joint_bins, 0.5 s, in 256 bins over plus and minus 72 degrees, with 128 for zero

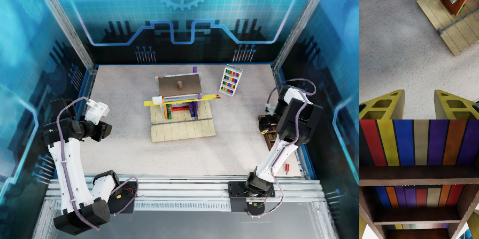R joints -25 118 82 -68 8 -29, 282 -460 30, -27 -3 -96, 11 -99 0, 92. L joints 21 54 68 -78 25 40, 200 304 251, 52 -25 -82, -43 -90 0, 26. Camera -152 -7 942, 48 2 -88, 0 -100 -2

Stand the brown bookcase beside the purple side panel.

128 128 126 130 128 128 255 128 128 128 128 128 128 73
